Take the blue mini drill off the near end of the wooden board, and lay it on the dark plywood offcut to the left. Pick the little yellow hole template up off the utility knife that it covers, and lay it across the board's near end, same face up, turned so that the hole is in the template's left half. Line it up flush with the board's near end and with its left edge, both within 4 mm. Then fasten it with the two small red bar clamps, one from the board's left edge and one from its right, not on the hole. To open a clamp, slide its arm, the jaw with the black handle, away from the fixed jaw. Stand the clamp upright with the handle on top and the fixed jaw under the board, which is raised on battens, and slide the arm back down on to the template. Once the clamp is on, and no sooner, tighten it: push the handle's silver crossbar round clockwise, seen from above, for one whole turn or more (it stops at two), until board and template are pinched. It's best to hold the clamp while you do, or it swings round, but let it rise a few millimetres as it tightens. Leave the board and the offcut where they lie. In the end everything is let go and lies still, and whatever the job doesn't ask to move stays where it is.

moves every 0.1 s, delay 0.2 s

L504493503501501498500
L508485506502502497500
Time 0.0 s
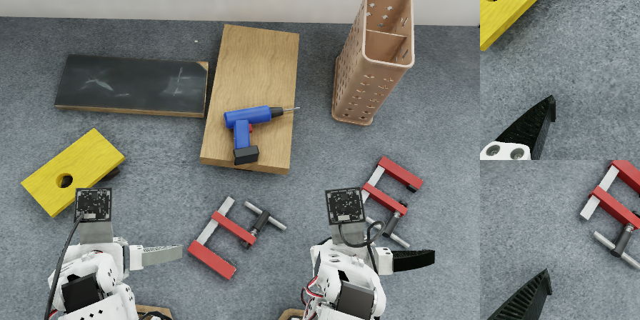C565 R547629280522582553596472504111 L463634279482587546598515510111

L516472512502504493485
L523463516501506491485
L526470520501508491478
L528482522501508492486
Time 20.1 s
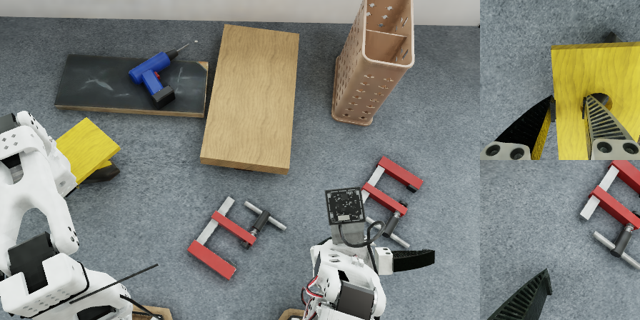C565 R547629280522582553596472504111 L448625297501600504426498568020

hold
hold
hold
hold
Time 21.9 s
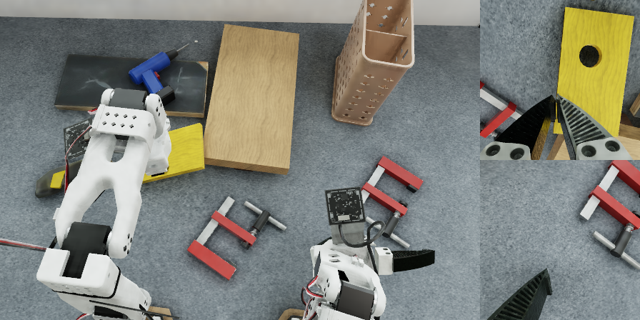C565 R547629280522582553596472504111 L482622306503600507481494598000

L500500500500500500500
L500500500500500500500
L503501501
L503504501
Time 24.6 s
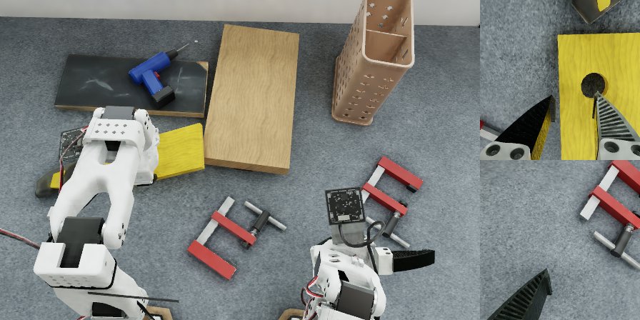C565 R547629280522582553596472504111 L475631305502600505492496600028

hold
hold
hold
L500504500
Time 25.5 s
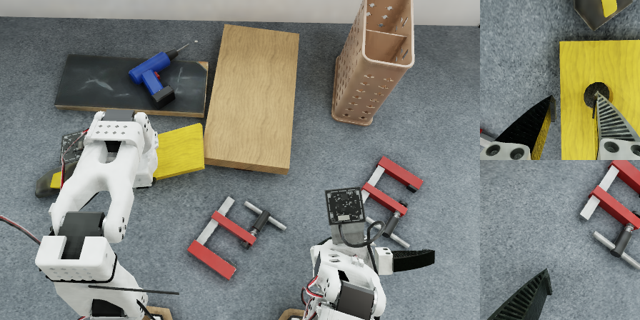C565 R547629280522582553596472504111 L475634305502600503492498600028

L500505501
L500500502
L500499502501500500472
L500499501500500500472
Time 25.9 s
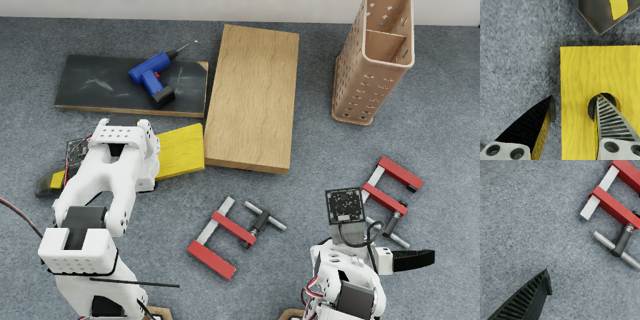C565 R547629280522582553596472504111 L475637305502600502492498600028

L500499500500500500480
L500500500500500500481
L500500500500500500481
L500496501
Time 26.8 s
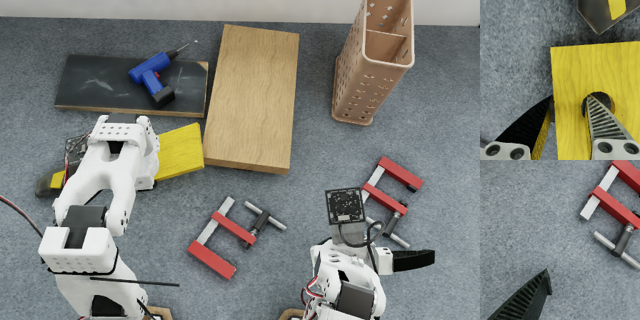C565 R547629280522582553596472504111 L474636305502600500492500600020

L498498522501509500490
L498497523502509500490
L494500517502506500490
L491503511502504500490
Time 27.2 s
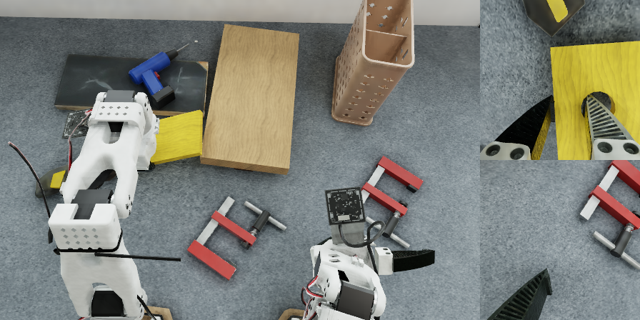C565 R547629280522582553596472504111 L474635312502600500505500600020

L489506505
L490507502
L496507501
L503507501
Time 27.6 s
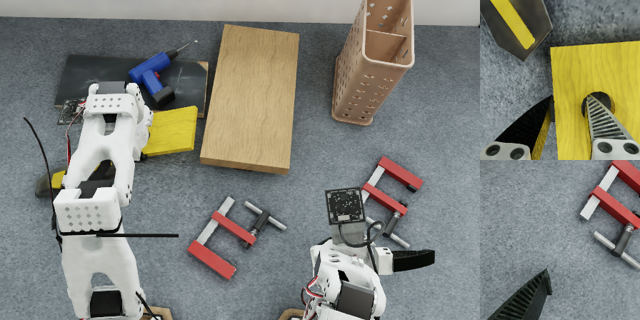C565 R547629280522582553596472504111 L470637316502600501510499600020

L506508500499500500490
L506510500
L505512498
L504513498
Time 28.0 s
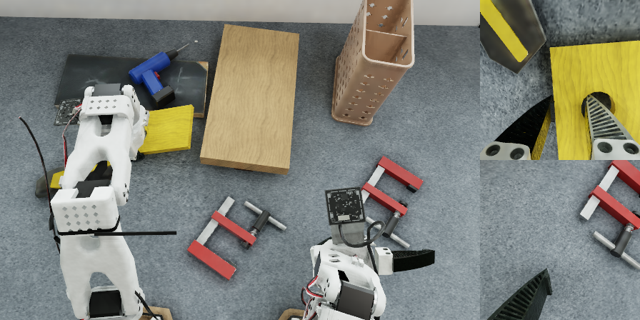C565 R547629280522582553596472504111 L469638317502600504510496599020

L503509498
L503508497
L503502498499501500490
L503496500500501500490
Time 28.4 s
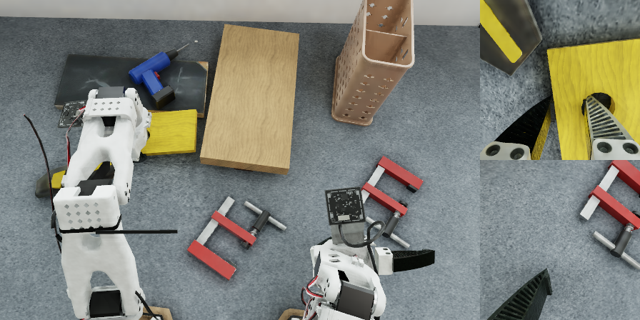C565 R547629280522582553596472504111 L469639317502600504509496599020

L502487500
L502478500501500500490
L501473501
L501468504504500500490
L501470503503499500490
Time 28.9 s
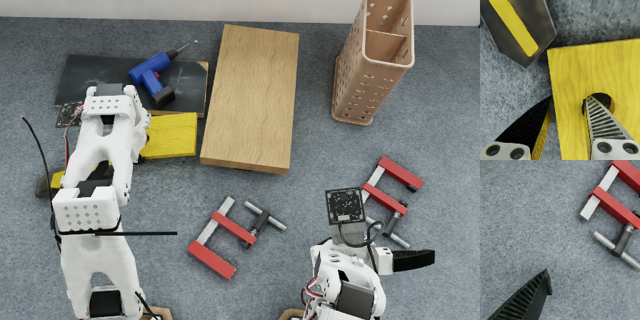C565 R547629280522582553596472504111 L469636315502600500509500600020

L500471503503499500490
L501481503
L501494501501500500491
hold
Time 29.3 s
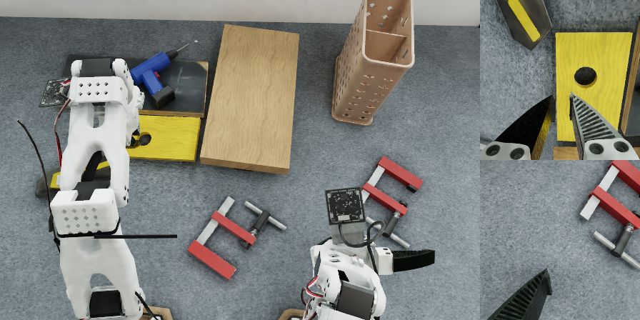C565 R547629280522582553596472504111 L469625316502600504509496600005

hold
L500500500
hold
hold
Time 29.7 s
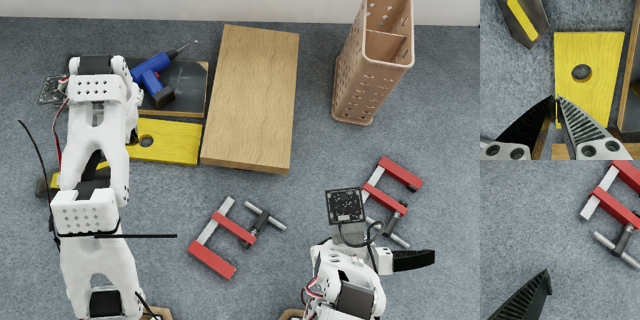C565 R547629280522582553596472504111 L469625317502600504509496600000

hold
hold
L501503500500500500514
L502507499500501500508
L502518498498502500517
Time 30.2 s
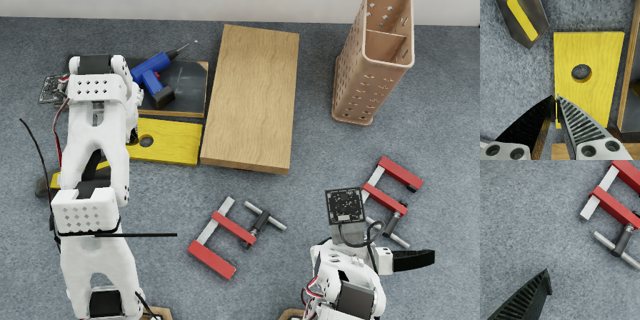C565 R547629280522582553596472504111 L469625317502600504509496600001

L503525497496502500511
L503517498498501500508
L503516498498501500510
L503517499499502500508
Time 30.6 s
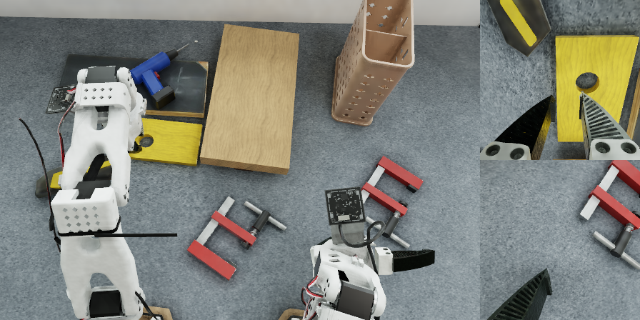C565 R547629280522582553596472504111 L469631316502600501509499600018

L502514498499501500506
L502511499
L502510501
L502508500
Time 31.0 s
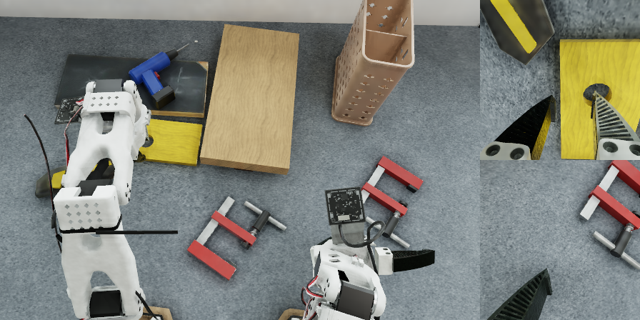C565 R547629280522582553596472504111 L470637315502600499509501600027

L502506501
L502506501
L502505501
L502502501
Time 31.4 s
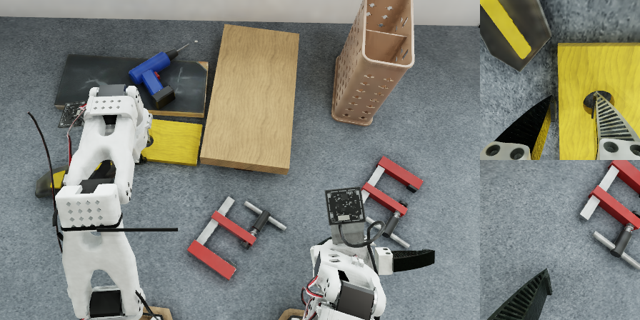C565 R547629280522582553596472504111 L470640316502600499510501600027

L502502500500501500473
L502502501500501500473
L501502499499501500482
L501502499499501500481
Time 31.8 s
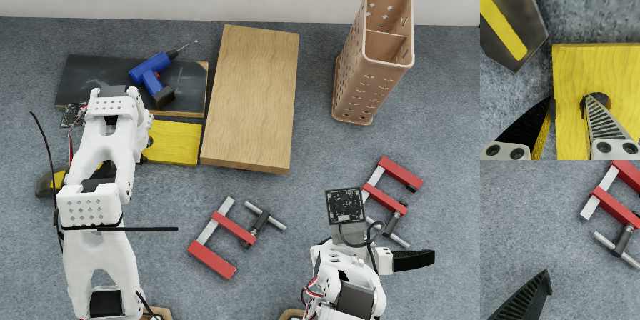C565 R547629280522582553596472504111 L470640316502600500510500600020

L501502499499501500481
L501498500501501500490
L501495501
L501493502
L501492502
L500494500
L499495502
L499495502
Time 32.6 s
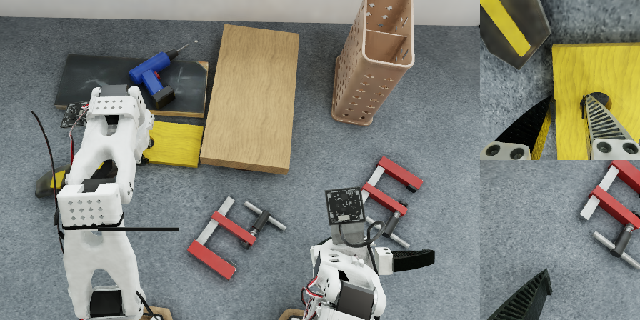C565 R547629280522582553596472504111 L470640315502600498510502599020

L499495502
L499495502
L499495502
L499497502
L500497501
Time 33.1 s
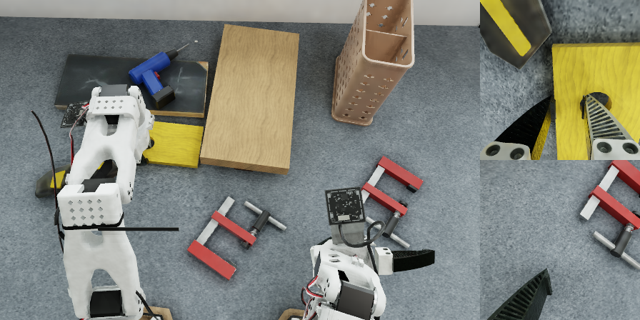C565 R547629280522582553596472504111 L470640315502600497511502599020

L500498501
hold
L499498501
L500498501
hold
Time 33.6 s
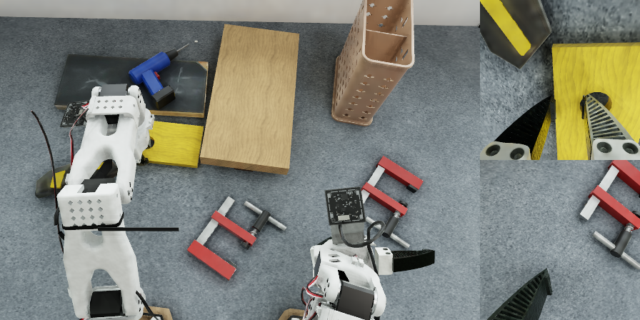C565 R547629280522582553596472504111 L470639315502600498511502599020

hold
hold
hold
hold
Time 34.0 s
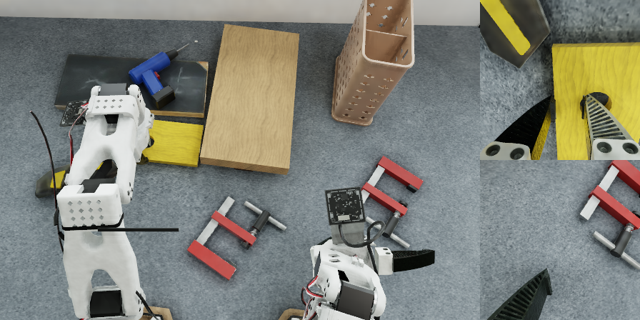C565 R547629280522582553596472504111 L470639315502600498511502599020

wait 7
L500497499
L500494498
L499483500503500500490
L499475501505500500490
L499470501506500500490
L499470500504499500490
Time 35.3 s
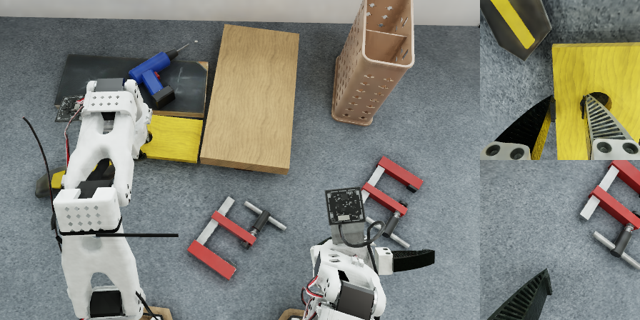C565 R547629280522582553596472504111 L470636316502600500511500599020

L511479499503500500490
L523487498504500499490
L533496495
L535500496501500499490
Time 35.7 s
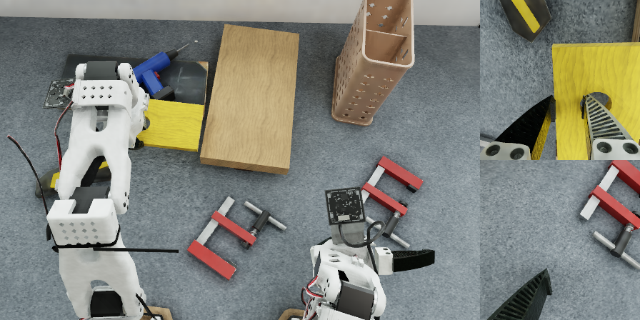C565 R547629280522582553596472504111 L473624315502600506512493599020

L526500498
L526500498501501499490
L531500498
L526502497501501499490
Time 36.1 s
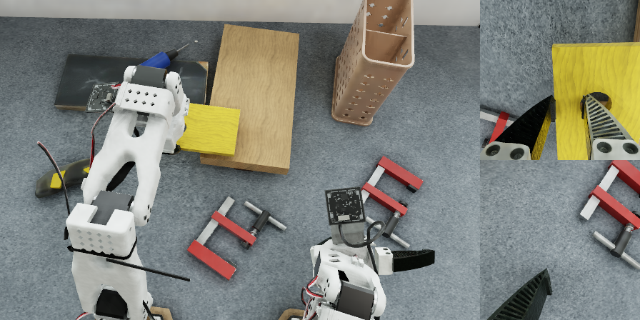C565 R547629280522582553596472504111 L485623313503600507513493599020

L520504498499500499490
L520506497
L521506497
L515505498498500500490
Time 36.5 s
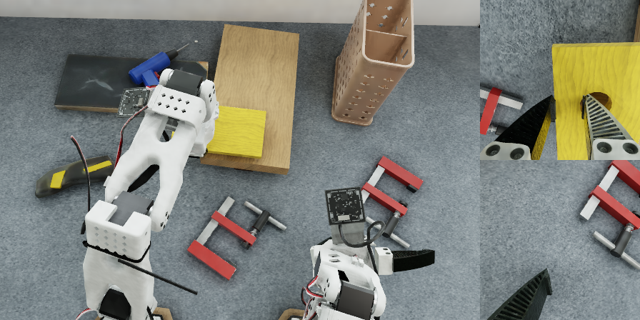C565 R547629280522582553596472504111 L495624312505600507513492599020

L512504499
L510505499
L508504499498499500490
L508504499
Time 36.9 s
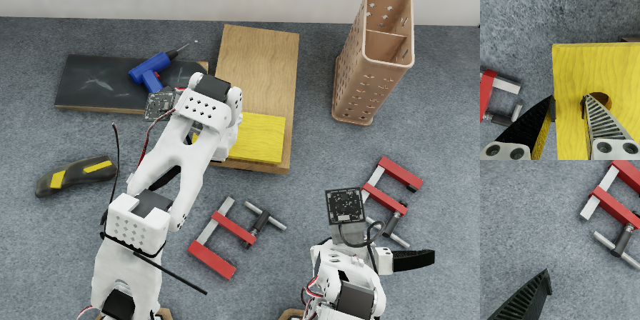C565 R547629280522582553596472504111 L501625311505600506514493599020

L507503500
L504505499498499501490
L501507500
L500507500
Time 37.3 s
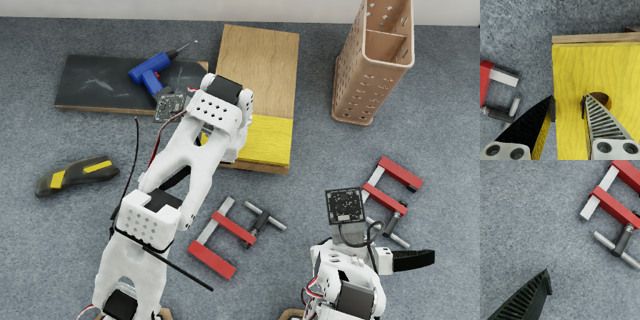C565 R547629280522582553596472504111 L504626311505600505514495599020

L500505500
L501503500
L501502500
L501502500
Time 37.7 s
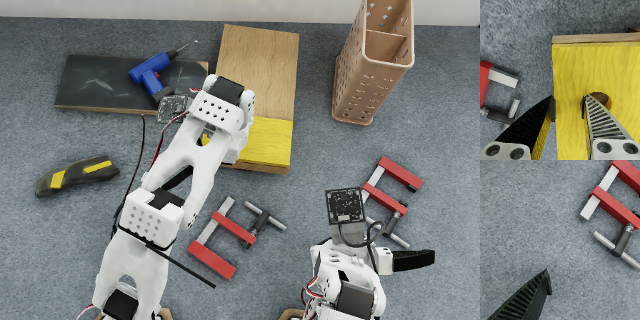C565 R547629280522582553596472504111 L504627311504600503514496599020

L501502501
hold
hold
hold
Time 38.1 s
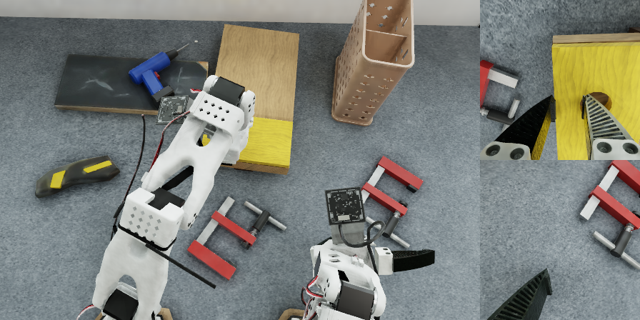C565 R547629280522582553596472504111 L504627311504600503514496599020

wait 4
L500500499499500500514
hold
hold
L500501500499500500491
L500501500499500500488
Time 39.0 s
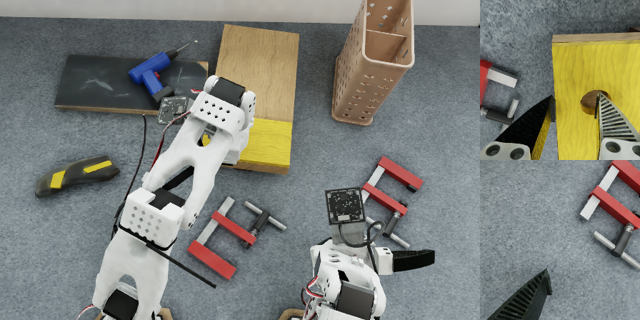C565 R547629280522582553596472504111 L505627311504600503513496599031

L499500499500500500491
hold
hold
hold
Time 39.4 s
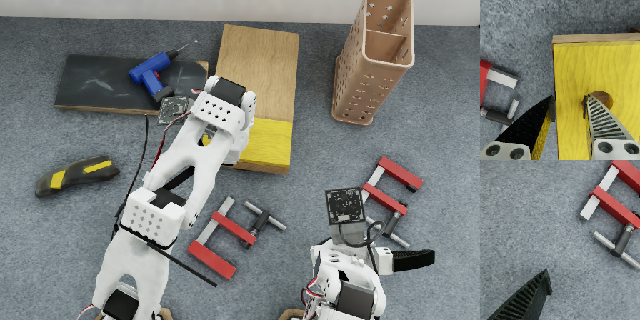C565 R547629280522582553596472504111 L504628311504600503513496599021

hold
L500499500500500500506
L500498500501500500506
L500495498500500500505
L500491498
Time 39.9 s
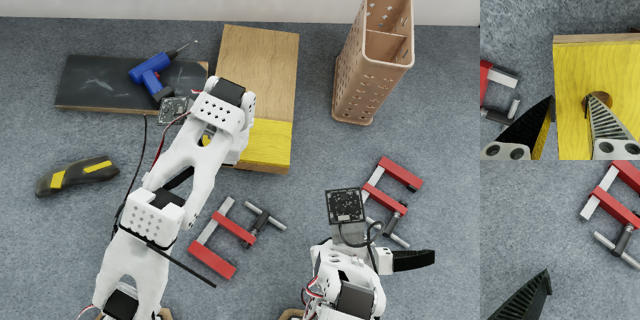C565 R547629280522582553596472504111 L504627311504600503513496599024

L500486498502501499500
L501482498504502498500
L500490483501507500494
L499502468497513503494
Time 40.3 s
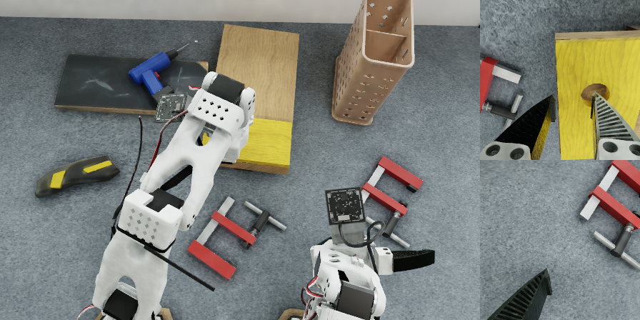C565 R547629280522582553596472504111 L504623311505600506514494599027

L498507469495513503500
L498509470497513502492
L499510470499514501493
L498510472498513502495
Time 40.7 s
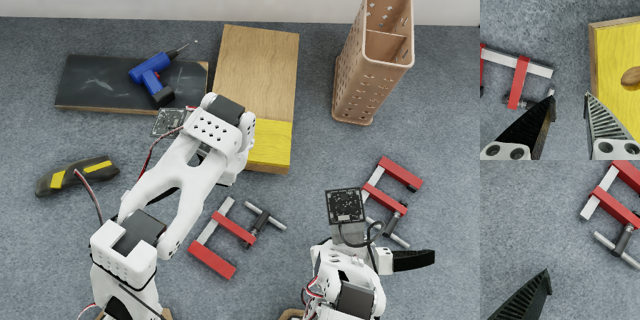C565 R547629280522582553596472504111 L504622302504600503525496597021

L498510478499511501494
L499509482500510500495
L499508484500509501500
L500506488500508500500
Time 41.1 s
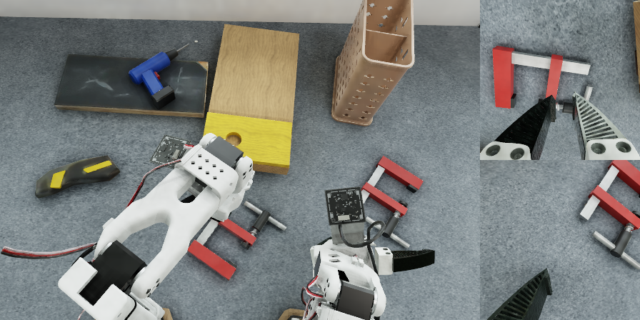C565 R547629280522582553596472504111 L503627291503600501542498591011

L500505490500507500500
L500504492500505500500
L500503495500503500500
L500502496500504500500
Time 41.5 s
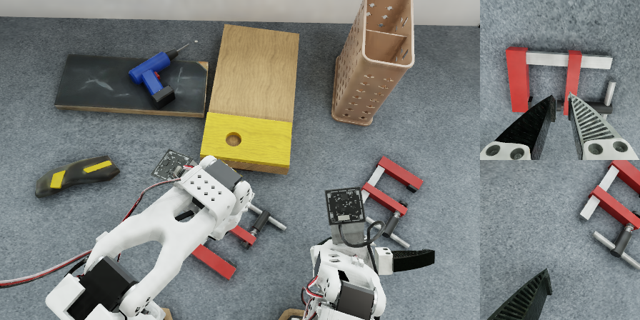C565 R547629280522582553596472504111 L503629286502600501550498587009

L500503495500505500500
L501503494500505500500
L500503493500505500500
L500502496501503500500
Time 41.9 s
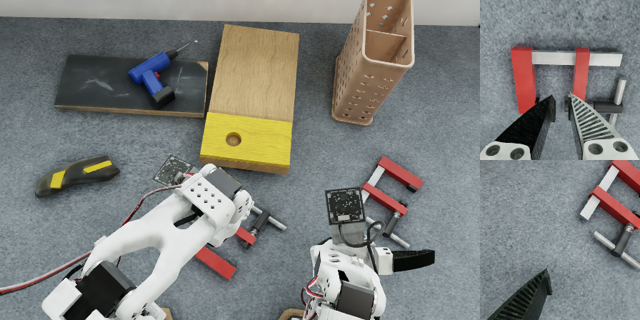C565 R547629280522582553596472504111 L503630284502600500553499585009

hold
hold
hold
L500505499500501500500
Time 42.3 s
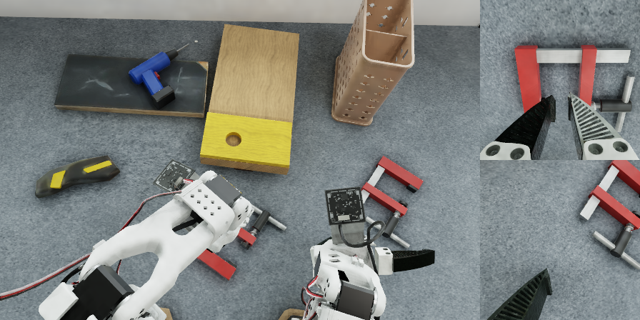C565 R547629280522582553596472504111 L503631283502600500555499583009

L499510499499501501500
L498515498
L498519499
L498518498
L498517498
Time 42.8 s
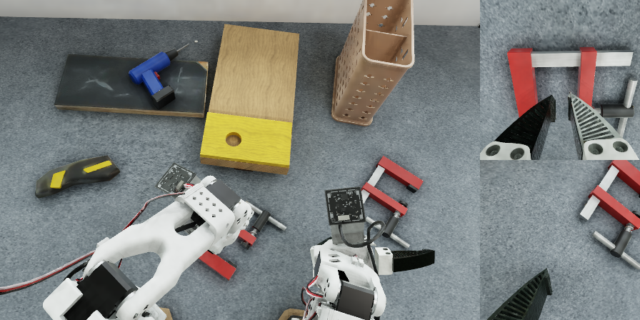C565 R547629280522582553596472504111 L503634283503600501556497583009

L498510499
L498504499
L498501498
L498500497
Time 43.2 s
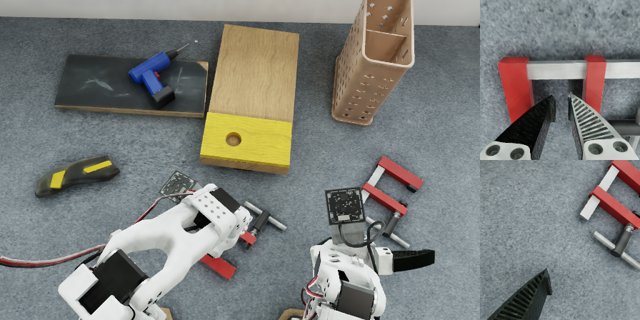C565 R547629280522582553596472504111 L503640283503600501556498583009

L496500495498500501513
L495500493498500502513
L493501490498500502517
L492501488498499502511
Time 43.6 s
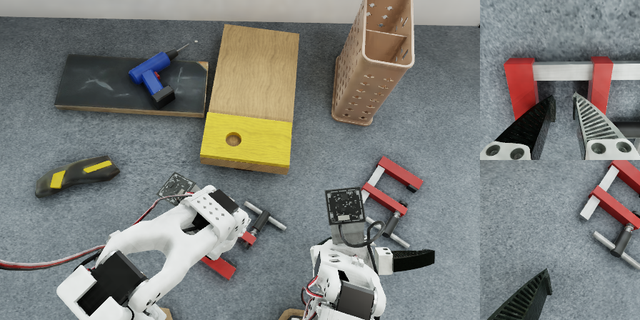C565 R547629280522582553596472504111 L502640282502600500557499583016

L491502486497499503515
L490502487497499503511
L490502487496500504515
L490502486496500504511
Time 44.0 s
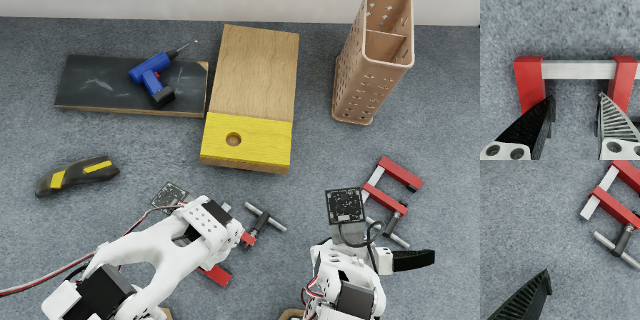C565 R547629280522582553596472504111 L500640278500600498557501582033

L493501490497500503507
L496501495
L497501497
L497501497
